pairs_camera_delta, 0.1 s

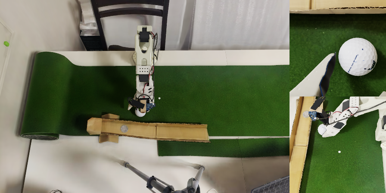R -7 52 829, 2 75 66, -100 2 0, 66. Camera 834, -1 -33 -94

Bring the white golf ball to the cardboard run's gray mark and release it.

position x=-3 y=+5 z=+3 rotation rx=+0.0 ry=+0.1 rz=+0.3 grip=-1
